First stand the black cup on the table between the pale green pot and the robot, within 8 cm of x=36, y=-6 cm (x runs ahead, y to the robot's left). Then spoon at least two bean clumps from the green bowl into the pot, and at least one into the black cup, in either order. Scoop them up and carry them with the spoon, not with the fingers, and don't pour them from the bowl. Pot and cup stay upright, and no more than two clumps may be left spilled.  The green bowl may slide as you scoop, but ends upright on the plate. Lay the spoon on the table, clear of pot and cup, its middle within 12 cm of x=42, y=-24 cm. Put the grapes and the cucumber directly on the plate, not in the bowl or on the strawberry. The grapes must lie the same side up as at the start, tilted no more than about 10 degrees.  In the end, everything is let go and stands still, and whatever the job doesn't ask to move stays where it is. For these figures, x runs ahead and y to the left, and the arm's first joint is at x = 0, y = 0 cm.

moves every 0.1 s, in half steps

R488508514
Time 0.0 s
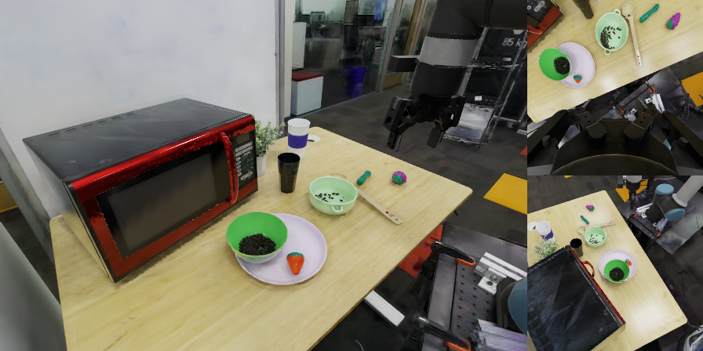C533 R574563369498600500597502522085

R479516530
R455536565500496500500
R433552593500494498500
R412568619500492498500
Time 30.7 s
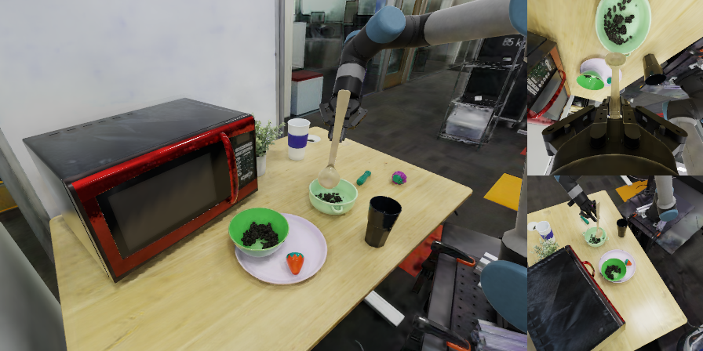C533 R546576412475573436594504467019

R351482303560490495490
R344494300556492496490
R339504295556490496490
R339510293556490496490
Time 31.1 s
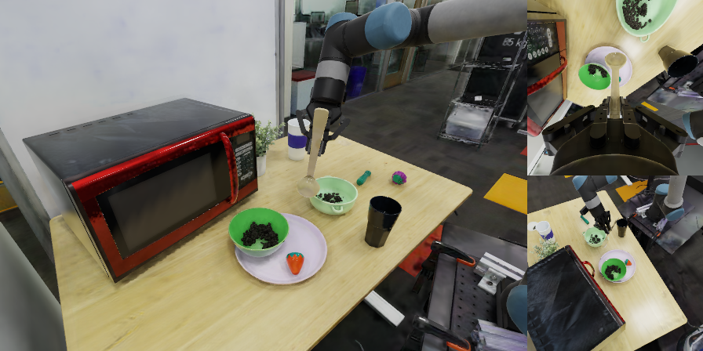C533 R527575388479587455596509472019

R339518291560490495490
R338524289562490495490
R343530294564490497490
R348534298566490496490
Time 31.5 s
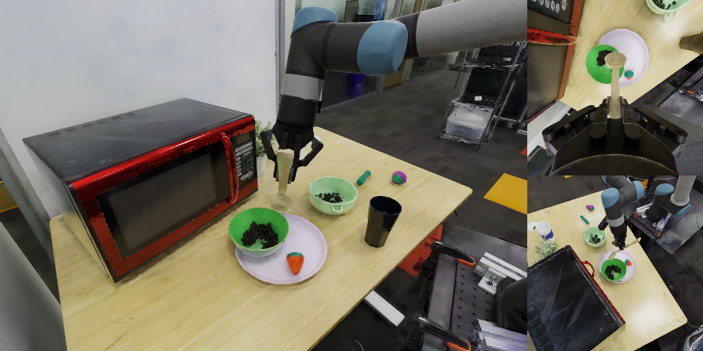C533 R507578364484596478597512480019

R374534330557492498490
R398530362546492498490
R432520406532496498490
R459512442520496500490
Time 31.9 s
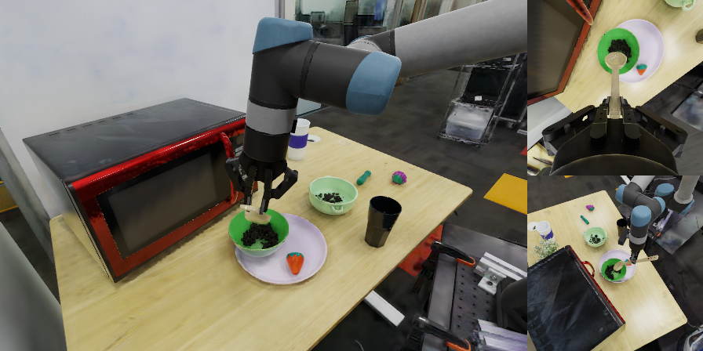C533 R494582347485599497598514485019

R478506467510498500490
R489502484
R494500491
R497500494
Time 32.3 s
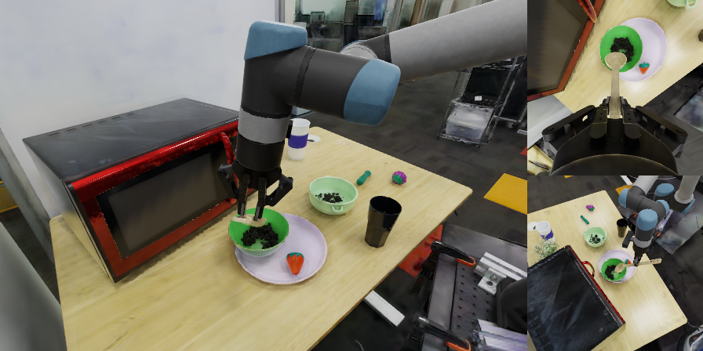C533 R492583344485599500598515486019

hold
hold
hold
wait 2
R504492513483500505490
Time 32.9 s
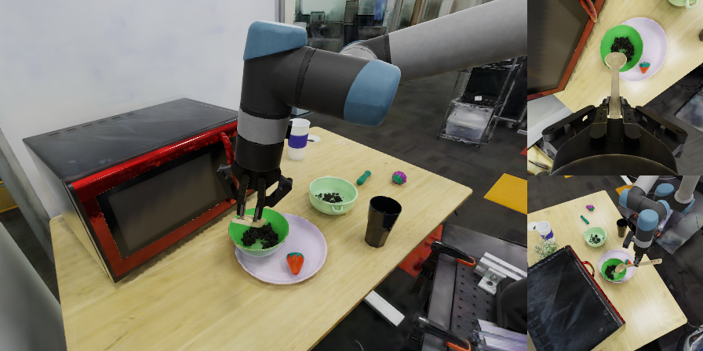C533 R492583344485599500598515486019

R507484527467500510490
R513478549442500516490
R518472566423502522490
R523474583409502524490
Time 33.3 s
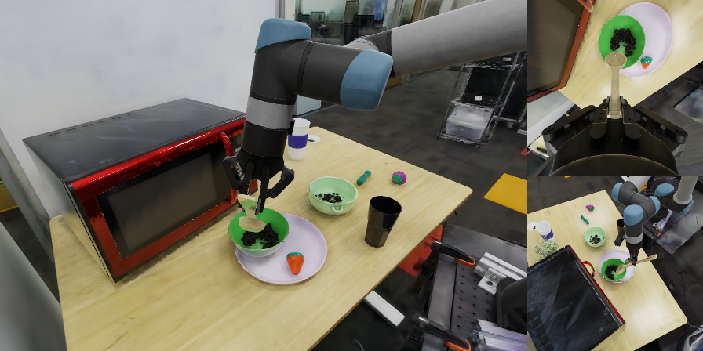C533 R493581348480596480597516483019

R525476593401502528490
R527488603398502531490
R528498609396504531490
R528514613394504531490
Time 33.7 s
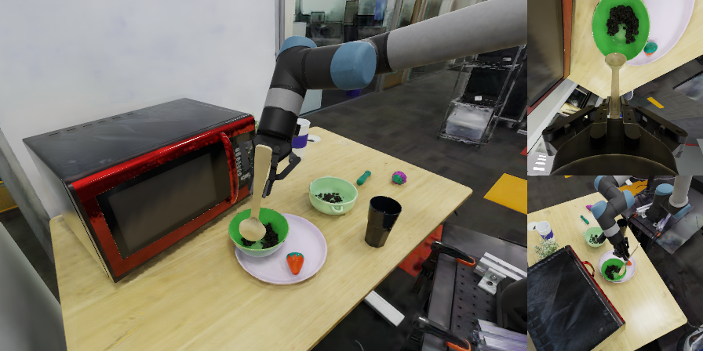C533 R497580359471577443595518476019

R529526617394506531490
R524542599410506528490
R519554582427506523490
R513562559452506517490
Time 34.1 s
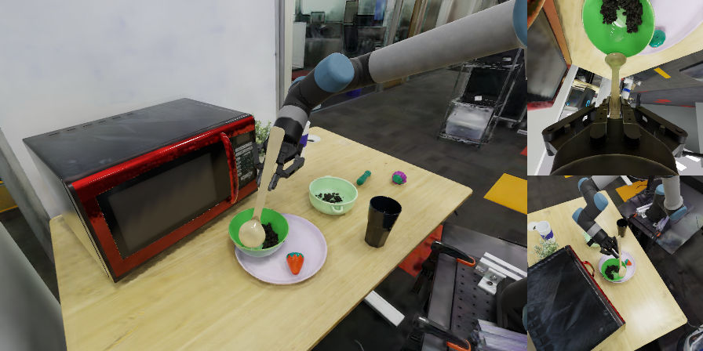C533 R500585371464545419593518468019

R507568541471504509490
R506566531485502505490
R507562527494502501490
R505550515506500499490
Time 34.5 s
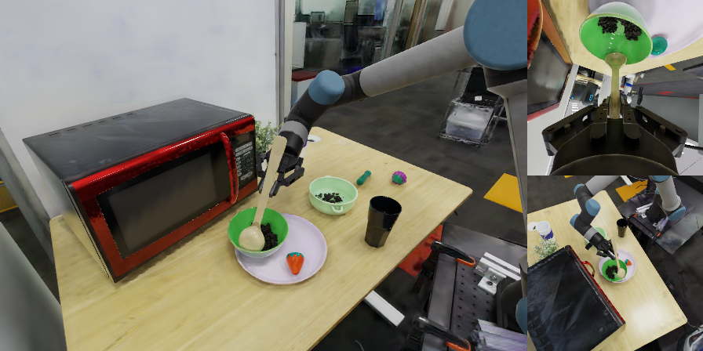C533 R500593375461537416592517466019

R503538506515500495490
R498524486527500493490
R494512469537500489490
R490504455545500488490
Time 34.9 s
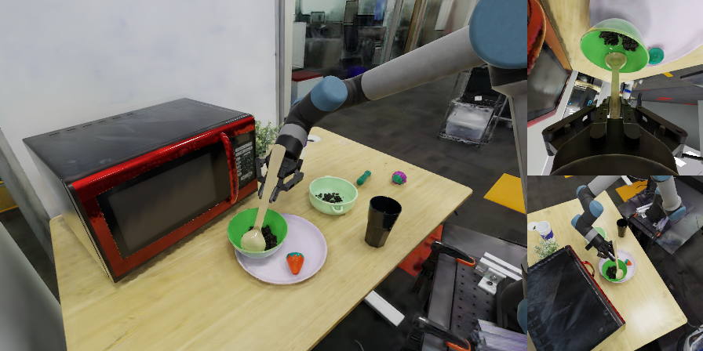C533 R500597375463546419593518467019

R487498448549500487490
R486498444552502487490
R485500442552502487490
R485502442552502487490
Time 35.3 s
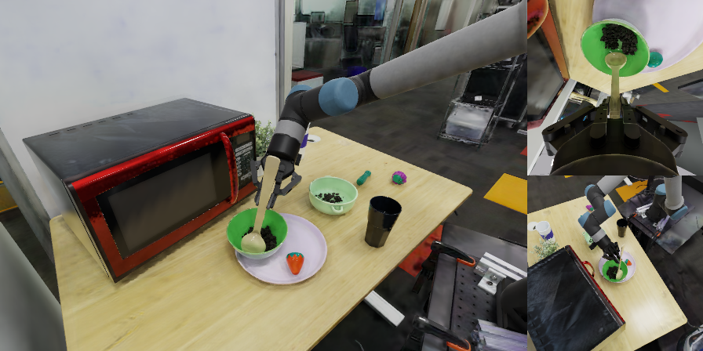C533 R498597368466564431594519471019

R487506439552502487490
R487508441554500486490
R487512441554500486490
R490514453552500487490
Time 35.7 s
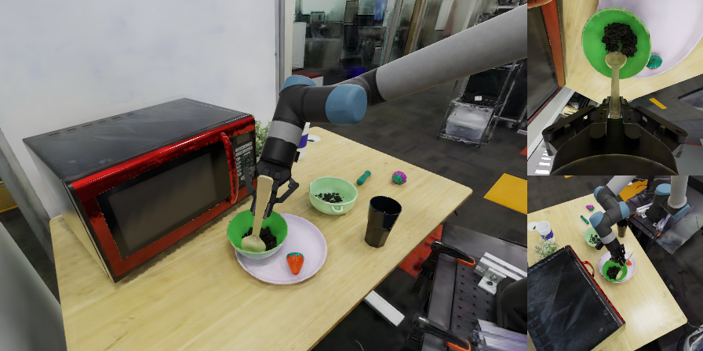C533 R496598361470580447595519476019

R493518463550500487490
R498520480547500488490
R501522494545500490490
R505524503545500488490
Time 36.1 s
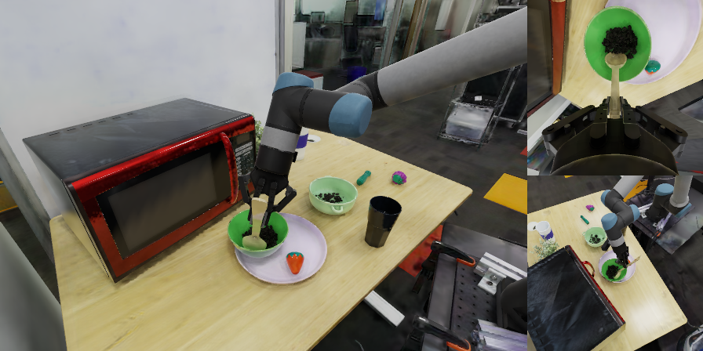C533 R495601358475590464596519480019

R506528511545502488490
R506532509549502487490
R505534505550502487490
R504536499552500487490
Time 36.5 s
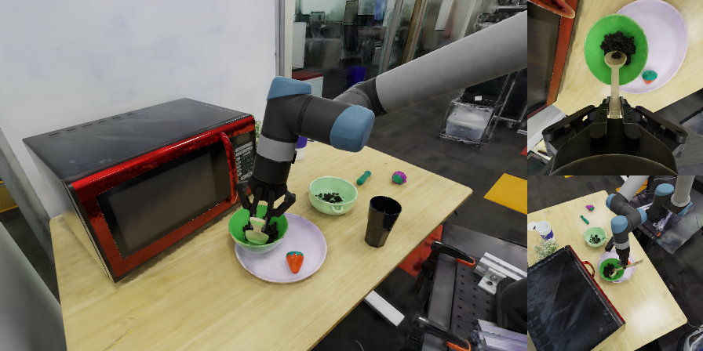C533 R496604359480596483597518483019

R503536493552500487490
R502536489552500485490
R502536487552500485490
R499536486552500485490
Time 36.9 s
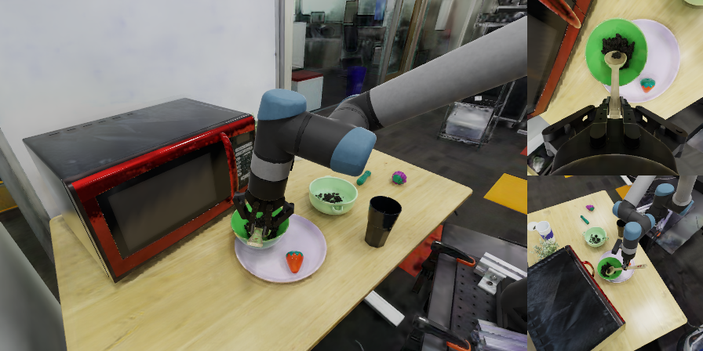C533 R496608358485599505598515487019

R499536484552500485490
R498532480558500484490
R498526478562500483490
R487496472554508482490
